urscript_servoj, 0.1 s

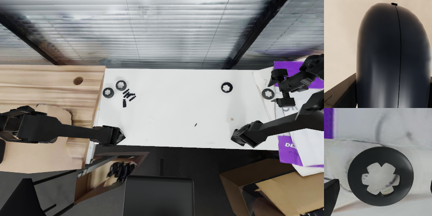R joints -100 99 61 -53 0 51, 227 -491 27, -1 0 -100, -100 -1 1, 80. L joints 138 108 83 -66 0 75, 35 653 70, 0 -2 -100, 16 -99 2, 45. Camera -26 53 723, 24 4 -97, 1 -100 -3
servoj([-1.7368, 1.7251, 1.0701, -0.9189, 0.0051, 0.8855]) # right
rq_move(18) # right
servoj([2.4082, 1.8878, 1.4522, -1.1527, 0.0009, 1.3040]) # left
rq_move(120) # left

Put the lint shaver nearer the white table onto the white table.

servoj([-1.7464, 1.7515, 1.0362, -0.8604, -0.0064, 0.8838]) # right
servoj([2.1667, 1.8410, 1.4022, -1.1559, 0.0030, 1.2987]) # left
rq_move(155) # left
